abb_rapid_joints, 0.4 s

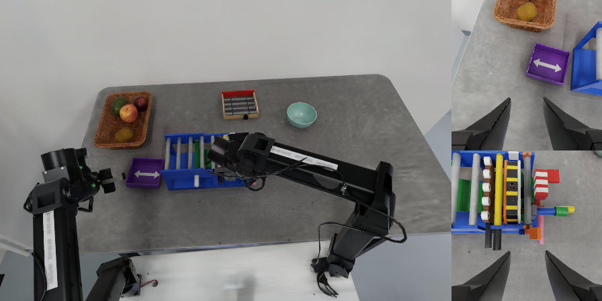R joints 57 95 89 -70 24 56, 251 -54 196, 47 -6 -88, -3 -100 5, 40. L joints 14 51 60 -61 6 3, 233 349 226, 58 8 -81, 16 -99 2, 35. Camera -134 23 865, 57 -4 -82, -8 -100 -1
T_ROB_R: MoveAbsJ [57.3,94.9,88.8,-69.6,23.8,55.8], vmax, fine, tool0;
T_ROB_R: g_MoveTo 39.8;
T_ROB_L: MoveAbsJ [14.1,51.1,59.7,-60.7,6.3,2.8], vmax, fine, tool0;
T_ROB_L: g_MoveTo 34.9;

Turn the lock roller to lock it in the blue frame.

T_ROB_R: MoveAbsJ [57.4,95.2,89.3,-70.0,24.9,55.7], vmax, fine, tool0;
T_ROB_L: g_MoveTo 34.0;
